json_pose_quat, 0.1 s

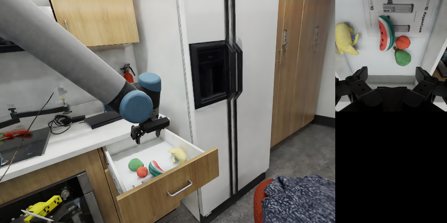R 543 97 50, 9 42 -91, -97 22 0, 85. Camera 190 -455 378, 63 71 -32, 71 -69 -13
{"arm": {"position": [0.543, 0.097, 0.050], "rotation": [0.169, -0.607, 0.764, 0.137], "gripper": 0.085}}

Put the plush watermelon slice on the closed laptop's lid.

{"arm": {"position": [0.547, 0.099, 0.015], "rotation": [0.136, -0.621, 0.764, 0.108], "gripper": 0.074}}
